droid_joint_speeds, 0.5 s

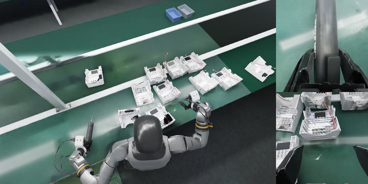R joints -12 -52 -33 -19 18 72 58, 298 -277 164, 72 31 -62, 36 -93 -5, 82. L joints 52 42 50 -5 -37 24 -56, 91 372 43, 68 -14 -72, -8 -99 12, 40. Camera -120 49 1053, 48 -2 -87, -5 -100 -1

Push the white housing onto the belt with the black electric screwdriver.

[0.00, 0.00, 0.00, 0.00, 0.00, 0.00, 0.00, 0.00, -0.06, -0.01, -0.08, 0.09, 0.06, -0.08, 0.00, 1.00]
